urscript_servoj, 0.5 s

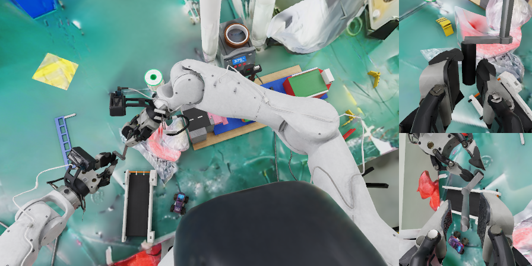R joints -5 -83 0 -60 26 -32 53, 393 183 265, -33 81 -48, 82 0 -57, 29. L joints -19 -1 54 -113 29 -18 13, 363 259 191, 54 -69 -48, -76 -64 7, 14. Camera 193 25 1044, 21 -5 -98, -25 -97 0
servoj([-0.0837, -1.4563, -0.0044, -1.0393, 0.4470, -0.5642, 0.9306]) # right
rq_move(195) # right
servoj([-0.3386, -0.0237, 0.9368, -1.9693, 0.4995, -0.3158, 0.2184]) # left
rq_move(225) # left

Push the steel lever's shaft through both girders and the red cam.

servoj([-0.0911, -1.4757, -0.0102, -1.0255, 0.4366, -0.5614, 0.9200]) # right
rq_move(205) # right
rq_move(255) # left
